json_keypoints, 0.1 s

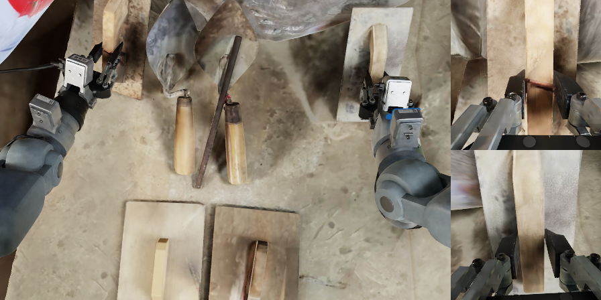R 620 -184 131, 88 5 -47, 6 -100 1, 28. L 652 308 135, 92 -32 -24, -31 -95 4, 26. Camera 98 65 1189, 32 2 -95, 6 -100 0
{"right": {"points": [514.3, -189.6, 187.8, 618.6, -159.9, 131.1, 621.4, -207.8, 131.5]}, "left": {"points": [541.6, 346.2, 163.4, 644.5, 286.4, 136.0, 659.1, 330.4, 133.9]}}

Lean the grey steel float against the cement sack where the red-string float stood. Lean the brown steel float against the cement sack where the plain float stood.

{"right": {"points": [512.7, -189.6, 183.6, 615.8, -145.0, 126.2, 620.4, -222.4, 126.8]}, "left": {"points": [543.4, 346.8, 164.3, 641.6, 272.1, 138.4, 666.1, 345.9, 135.1]}}
